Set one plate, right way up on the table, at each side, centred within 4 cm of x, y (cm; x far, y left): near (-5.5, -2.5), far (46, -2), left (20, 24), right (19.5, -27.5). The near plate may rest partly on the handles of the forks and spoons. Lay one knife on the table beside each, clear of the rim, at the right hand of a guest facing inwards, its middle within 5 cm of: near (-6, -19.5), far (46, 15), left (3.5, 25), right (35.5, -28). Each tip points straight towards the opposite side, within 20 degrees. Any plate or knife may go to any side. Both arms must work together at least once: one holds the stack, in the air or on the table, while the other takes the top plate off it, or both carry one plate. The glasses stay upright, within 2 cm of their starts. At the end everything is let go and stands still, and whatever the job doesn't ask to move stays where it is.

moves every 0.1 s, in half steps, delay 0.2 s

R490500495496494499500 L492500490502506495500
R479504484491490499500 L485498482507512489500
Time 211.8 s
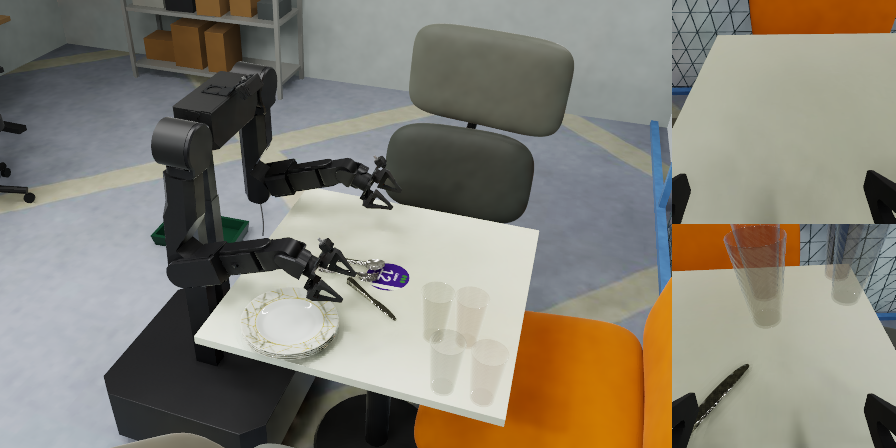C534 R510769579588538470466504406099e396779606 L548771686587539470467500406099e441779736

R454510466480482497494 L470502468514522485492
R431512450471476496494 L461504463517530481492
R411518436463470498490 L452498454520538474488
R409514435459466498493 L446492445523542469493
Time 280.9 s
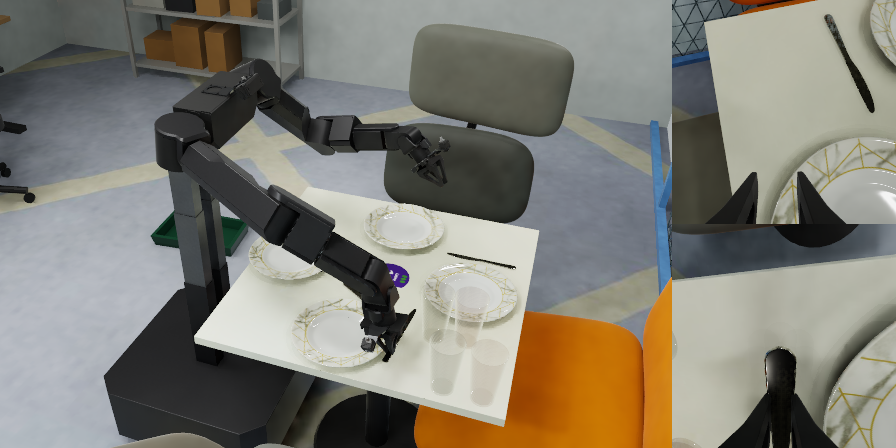C534 R536792541521598494412521543011e474695563 L586766701561567458443499418022e492747764

R502530493
R501518491
R501508496
hold
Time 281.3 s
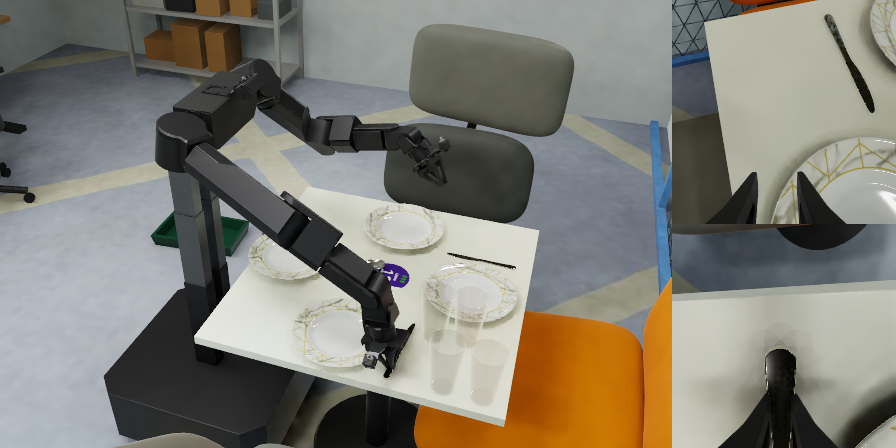C534 R536800539519598492412521542011e478702568 L586766701561567458443499418022e492747764

R499504504
R499504504
R499504504
R499504504
R499504504
hold
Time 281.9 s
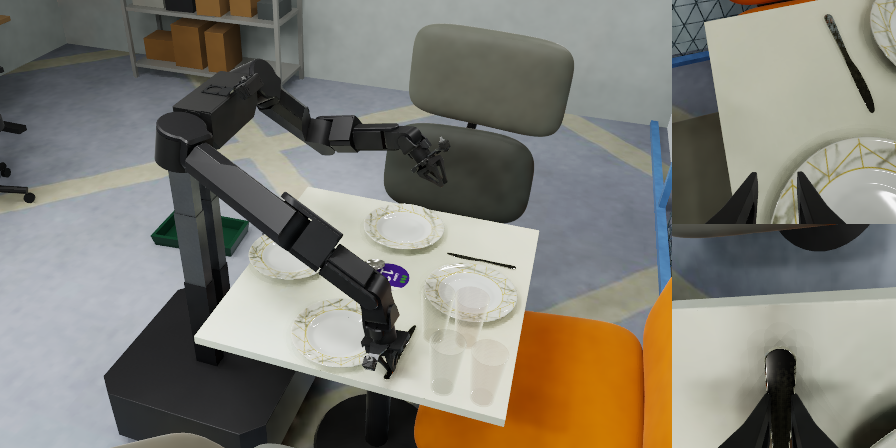C534 R536800539519598492412521542012e478703569 L586766701561567458443499418022e492747764

hold
hold
R501498502500500500514
R501498502500500500513
R501498502502500499511
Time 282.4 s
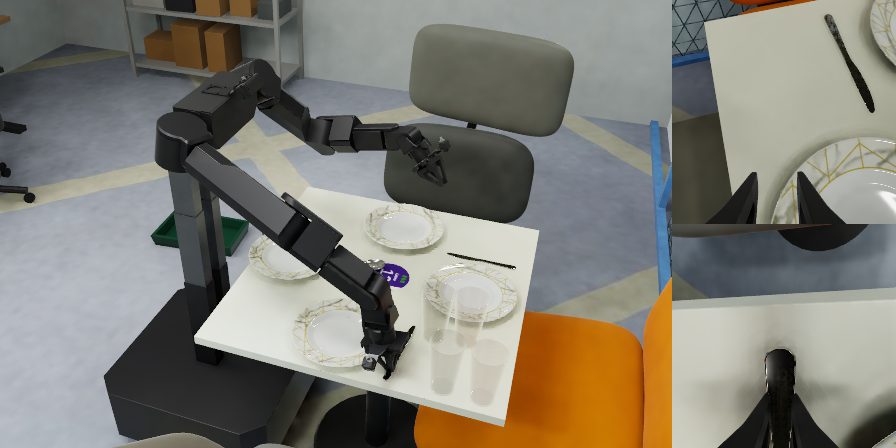C534 R536801539519598492412521542012e478703569 L586766701561567458443499418022e492747764

hold
hold
hold
hold
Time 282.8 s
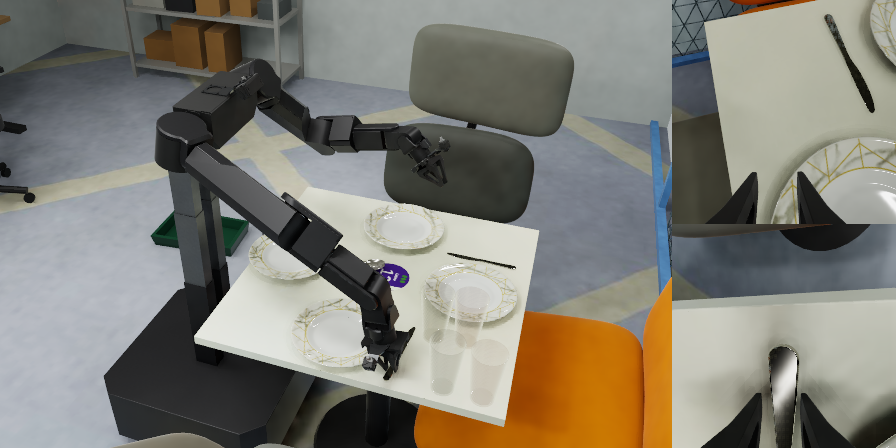C534 R536800538520598492412521542022e477701568 L586766701561567458443499418022e492747764

hold
R496486499
R492474501
R483442512
R475414507
R469424549508510506500
R463454594511520513500e444472444
